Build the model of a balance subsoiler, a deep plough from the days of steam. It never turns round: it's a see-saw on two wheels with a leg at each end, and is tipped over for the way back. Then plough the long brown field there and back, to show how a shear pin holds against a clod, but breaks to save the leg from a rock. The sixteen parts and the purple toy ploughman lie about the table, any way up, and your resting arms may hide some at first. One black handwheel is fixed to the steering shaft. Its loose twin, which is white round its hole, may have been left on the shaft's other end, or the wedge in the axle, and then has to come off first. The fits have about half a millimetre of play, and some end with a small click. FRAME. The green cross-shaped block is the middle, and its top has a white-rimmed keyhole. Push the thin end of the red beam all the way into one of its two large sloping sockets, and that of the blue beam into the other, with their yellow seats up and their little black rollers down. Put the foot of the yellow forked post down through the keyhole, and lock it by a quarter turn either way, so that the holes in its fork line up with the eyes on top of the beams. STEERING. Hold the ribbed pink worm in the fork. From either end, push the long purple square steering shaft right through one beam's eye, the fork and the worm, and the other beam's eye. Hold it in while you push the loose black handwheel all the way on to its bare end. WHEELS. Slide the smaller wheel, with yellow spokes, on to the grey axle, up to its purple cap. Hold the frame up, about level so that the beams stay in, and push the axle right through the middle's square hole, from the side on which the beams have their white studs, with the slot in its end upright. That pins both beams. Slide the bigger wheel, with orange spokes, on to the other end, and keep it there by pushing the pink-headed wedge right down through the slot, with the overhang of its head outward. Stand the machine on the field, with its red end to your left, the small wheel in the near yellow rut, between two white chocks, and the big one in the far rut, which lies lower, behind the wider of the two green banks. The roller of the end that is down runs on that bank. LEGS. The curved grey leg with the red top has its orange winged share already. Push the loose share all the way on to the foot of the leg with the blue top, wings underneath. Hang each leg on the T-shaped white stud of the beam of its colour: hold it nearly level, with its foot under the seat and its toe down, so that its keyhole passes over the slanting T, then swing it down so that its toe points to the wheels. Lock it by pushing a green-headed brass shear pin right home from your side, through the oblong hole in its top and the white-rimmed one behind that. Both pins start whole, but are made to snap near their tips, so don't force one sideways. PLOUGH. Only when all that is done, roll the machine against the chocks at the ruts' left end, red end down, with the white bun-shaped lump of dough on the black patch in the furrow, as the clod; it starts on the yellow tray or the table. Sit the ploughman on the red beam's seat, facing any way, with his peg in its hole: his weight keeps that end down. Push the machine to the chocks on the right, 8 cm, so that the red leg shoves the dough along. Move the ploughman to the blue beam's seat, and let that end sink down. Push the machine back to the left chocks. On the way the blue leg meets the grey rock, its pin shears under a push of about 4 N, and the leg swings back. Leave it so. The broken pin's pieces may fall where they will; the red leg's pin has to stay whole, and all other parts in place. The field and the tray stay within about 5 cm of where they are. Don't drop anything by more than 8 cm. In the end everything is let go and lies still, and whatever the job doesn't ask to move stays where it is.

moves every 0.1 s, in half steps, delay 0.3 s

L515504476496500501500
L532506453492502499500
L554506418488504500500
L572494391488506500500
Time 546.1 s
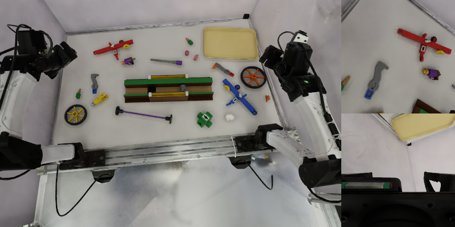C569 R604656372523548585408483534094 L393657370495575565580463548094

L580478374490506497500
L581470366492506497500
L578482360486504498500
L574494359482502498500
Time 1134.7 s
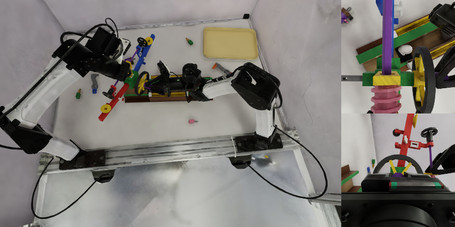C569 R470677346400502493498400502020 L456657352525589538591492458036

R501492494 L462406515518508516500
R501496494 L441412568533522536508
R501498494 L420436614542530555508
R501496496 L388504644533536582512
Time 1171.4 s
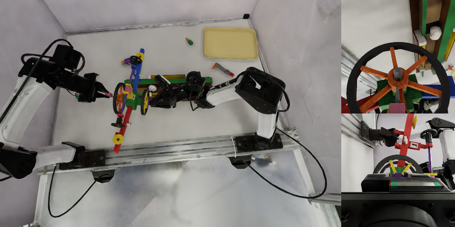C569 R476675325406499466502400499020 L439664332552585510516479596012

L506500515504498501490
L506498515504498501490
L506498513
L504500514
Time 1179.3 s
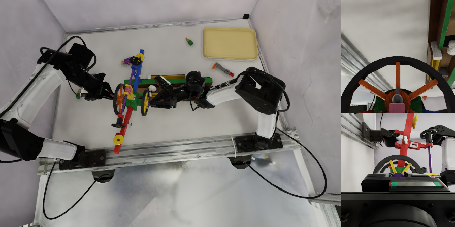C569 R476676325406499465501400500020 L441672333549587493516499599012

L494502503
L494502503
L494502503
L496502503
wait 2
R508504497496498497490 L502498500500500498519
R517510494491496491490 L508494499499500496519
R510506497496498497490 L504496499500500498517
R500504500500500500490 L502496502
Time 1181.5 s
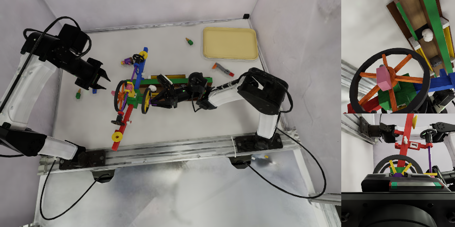C569 R478676326404500473500400499020 L439655340536593510550472582030

R514518545509578491490 L580446572574576528500
R509520553507580489490 L586444569574572524500
R510518559509580491490 L577446562565558520500
R516516560509582491490 L568448555556548515500
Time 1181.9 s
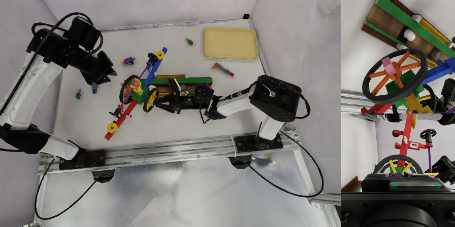C569 R481677327400505508495400496020 L448649345528592527583463542030

R518514562509584491490 L546460540539530507500
R517516566509586491490 L528470529526516501500
R512522573509588491490 L519476522518510496500
R511530579507590491490 L519478518513506494500
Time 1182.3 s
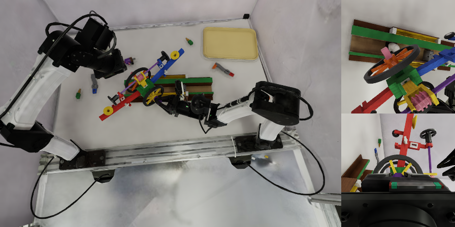C569 R481679332407508537490401495020 L455646349527588539593465515030

R516548575507584489490 L520480515513506494500
R521560566504576487490 L518480516511506494500
R524566543502554488490 L520480515511506492500
R519564524503532490490 L520480513511508492500
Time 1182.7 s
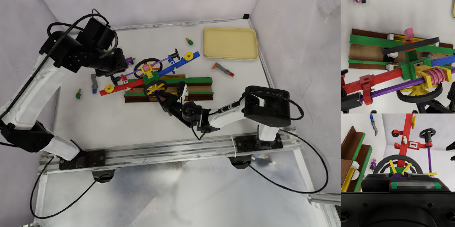C569 R480679342428506569488401495020 L456645351526587542594467510030

R515548506501516492490 L518482512509506493500
R506532499501508494490 L515484508507506495500
R503524496501504494490 L510488503503504496500
R501524494499502492490 L508492501
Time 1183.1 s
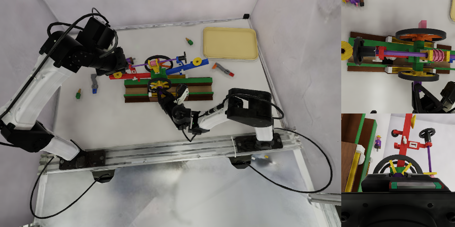C569 R483686349448506585484401497020 L457644352527585544594466509030

R499528494499502490490 L504492499
R499532494498502488490 L504494499
R499532494498500488490
R499526496499500490490
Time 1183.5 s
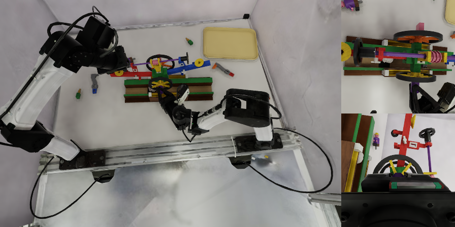C569 R483685350450504586486401497020 L458643353529584546593464506030

R500516498499500492490 L500504498
R500506500 L498504500
L498504500
L498504500
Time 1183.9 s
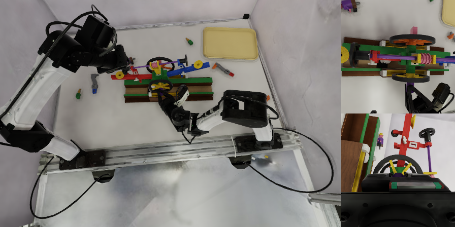C569 R483689349450506586482402497020 L459642353530583546593463505030

L498504500
R500496500 L498504500
R500496500 L498504500
R500496502 L498504500
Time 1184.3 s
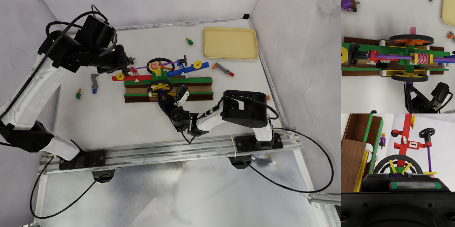C569 R483690349450508586481402497020 L459642353531583546593463505030

L498504500
L498504498
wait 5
R507510505
R511522507498498500490
R513530510
R515534510
R515542508
R513544504
R513542506
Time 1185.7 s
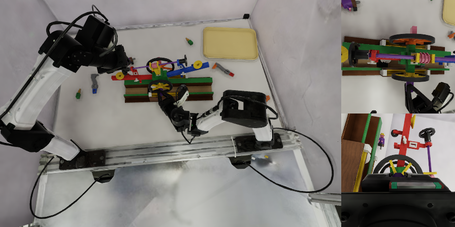C569 R483690349450506586482402497020 L459642353530584546593463506030

R508532503
R504524499500498500490
R500516498
R502516500
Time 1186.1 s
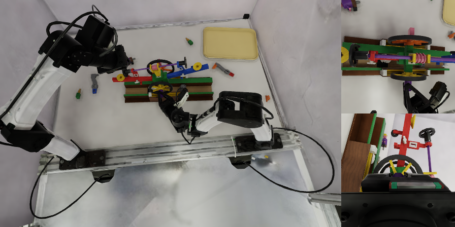C569 R483693348450507586482402497020 L459642353530584546593463506030

R503514504
R503508504
R503506504
R503508504
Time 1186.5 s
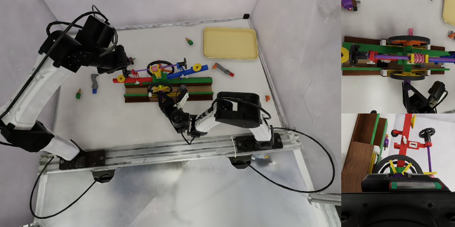C569 R483694348450507586482402497020 L459642353530584546593464506030

R503508504
R503508504
R503506504
R502504502
hold
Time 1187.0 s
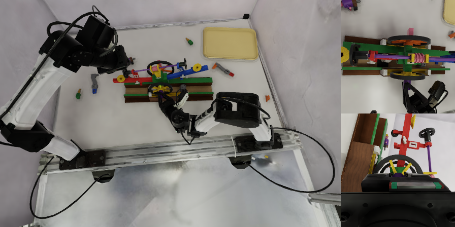C569 R483695348450507586482402497020 L459642353530584545593464506030

hold
hold
R502504500
R502504500
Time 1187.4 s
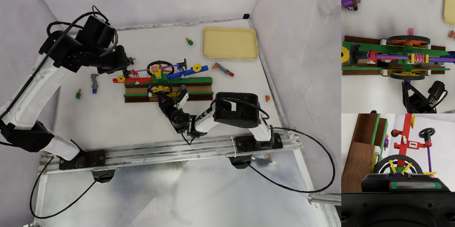C569 R483695348450506586483402497020 L459642353530584545593464506030

R502504500
R502504500
R502504500
R502504500
R502504500
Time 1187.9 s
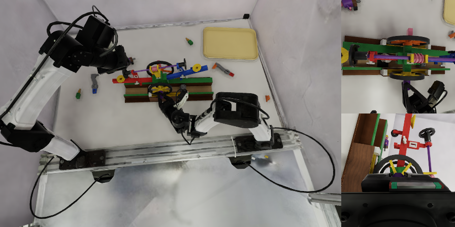C569 R483695348449506586482402497020 L459642353530584545593464506030

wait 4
R503502506500504502490
R506504511
R508504515499508504490
R508502517499508504490
R506502513499506506490
R503504508499506506490
R503508506499506506490
R503512506499506504490
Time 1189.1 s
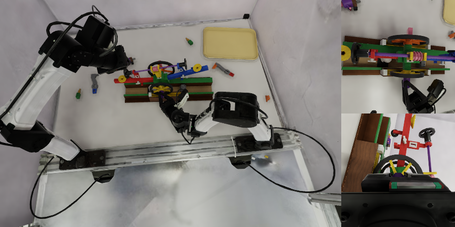C569 R484697350450507586481402497020 L458642353530584546593464506030

R503516508
R503518508
R503522506
R503524506
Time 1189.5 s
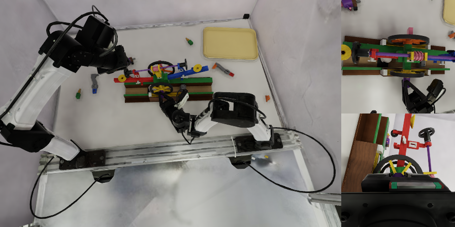C569 R484697350450506586484401497020 L458642353530584546593464506030

R502526502497504496490
R500500500500500500490
hold
hold
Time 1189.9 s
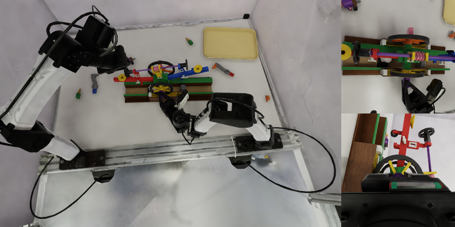C569 R484697350450504586487401497020 L458642353530584546593464506030

hold
R500500498
R499496496499500492490
R499498494499500492490
R499500494501500490490
R500502498501502492490
R500504498499502492490
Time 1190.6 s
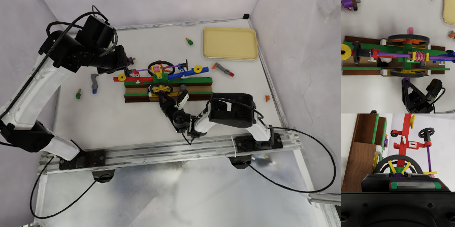C569 R484697350450503586487401496020 L458642353530584546593464506030

R502504498499502492490
R502504498499502494490
R502504498499502494490
R502504498499502494490
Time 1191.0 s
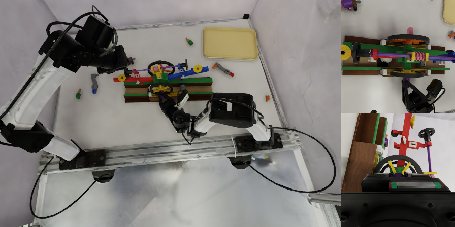C569 R484697350450504586486401496020 L458642353530584546593464506030

R502504498499502494490
R502502498499502494490
hold
R500490500
R498482500501502508490
R498482500501500508490
R498482500501500508490
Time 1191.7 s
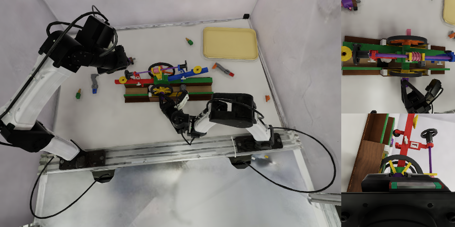C569 R484700349450508587480402497020 L458642353530584546593464506030

R498482500501500508490
R498484500501500506490
R498484500501500506490
R498486500501500506490
R498490500
R500494500
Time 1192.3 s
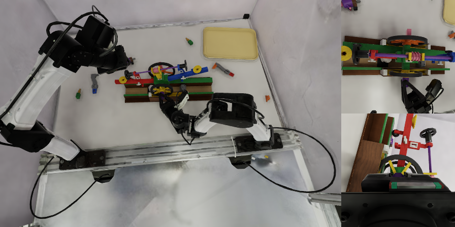C569 R484699349450507587480402497020 L458642353530584546593464506030

R500496500
R500496500
hold
hold
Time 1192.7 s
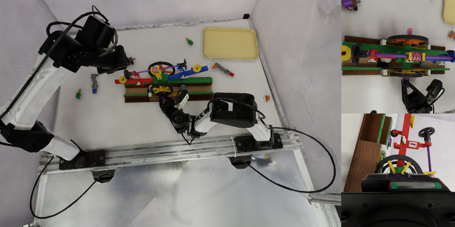C569 R484698349450507587481402497020 L458642353530584546593464506030

hold
hold
hold
hold
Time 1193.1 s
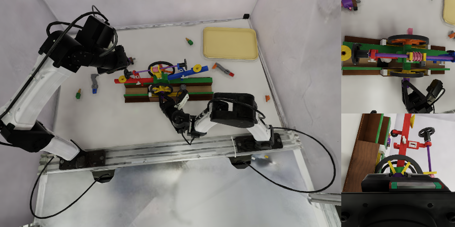C569 R484697349450506587483402497020 L458642353530584546593464506030

hold
R498504498
R498506498
R498506498
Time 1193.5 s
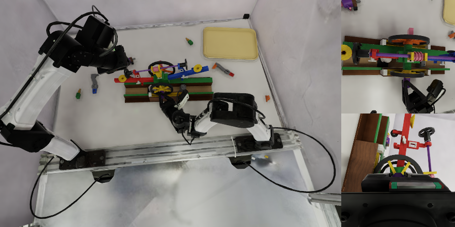C569 R484697350451505587483401497020 L458642353530584546593464506030

R498510498
R496514497
R496516497499500496490
R496520497
R494524497
R494526497
R494528497
R494530497
R494530497
R493530495499498494490
R493530495499498494490
R493530495499498494490
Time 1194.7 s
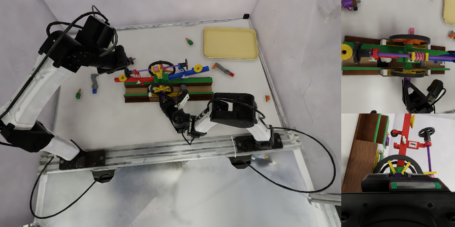C569 R484697350451505587484401497020 L458642353530584546593464506030

R494528497499498492490
R496524499499500492490
R498510500
R498506500
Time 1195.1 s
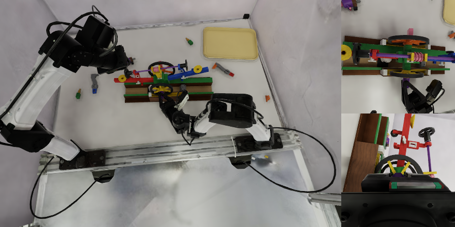C569 R484698349451505587484401496020 L458642353530584546593464506030

R500506500
R502506500
R502506500
R502506500
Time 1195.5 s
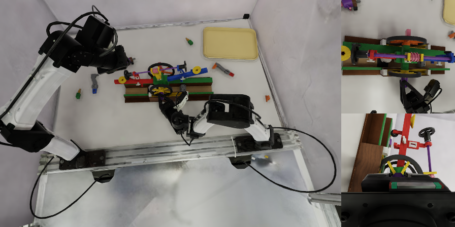C569 R483700349451505587483401497020 L458642353530584546593464506030

R502506500
R502506500
R502506500
R502506500
R502506500
R502506500
R502506500
R502506500
R502504500
R502504500
R502504500
R502504500
R502504500
R502498502498500500514
R501492506496502503513
R500496502498500500512
R498500500500498500500
R510496485498498502500
